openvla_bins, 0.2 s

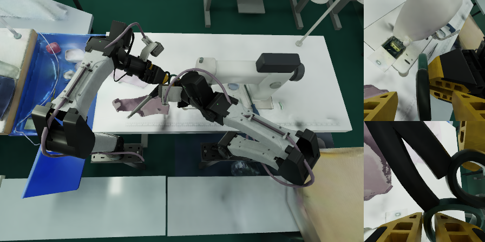R -30 -131 733, -56 -40 73, 8 -90 -44, 10. L -73 -163 693, 76 16 63, 51 44 -74, 50. Camera 840, 5 -31 -95

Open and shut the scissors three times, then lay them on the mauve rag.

128 128 128 128 128 128 0 128 128 128 128 128 128 135
